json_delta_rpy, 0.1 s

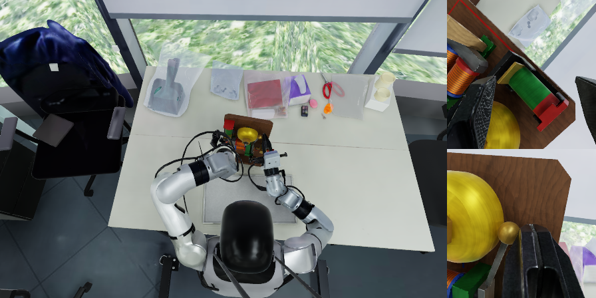R 377 -67 244, 95 20 23, 18 -98 10, 0. L 358 76 256, 80 10 -59, 43 60 68, 59. Camera -33 51 1038, 41 2 -91, 4 -100 -1

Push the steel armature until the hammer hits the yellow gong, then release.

{"right": {"position": {"x": -10.0, "y": -9.2, "z": -2.7}, "rotation": {"roll": 0.1, "pitch": -0.2, "yaw": -0.7}}, "left": {"grip": 0.71}}
